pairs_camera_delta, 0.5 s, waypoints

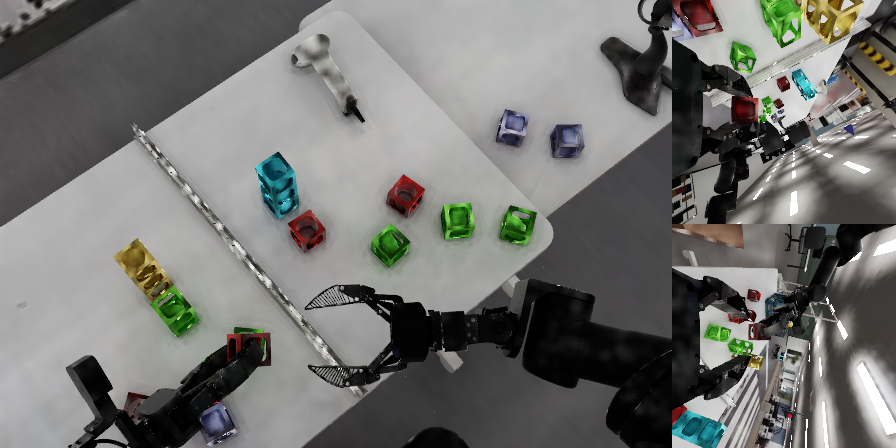R -37 155 1016, -100 6 2, -5 -99 12, 74. L -123 172 1010, 66 -54 52, 54 -14 -83, 44. Camera 1167, 0 -36 -93

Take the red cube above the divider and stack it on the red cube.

R: position x=+0 y=+2 z=-2 rotation rx=-0.1 ry=-0.1 rz=+0.1 | L: position x=+20 y=-4 z=+2 rotation rx=+0.5 ry=+2.4 rz=-1.0 grip=-44
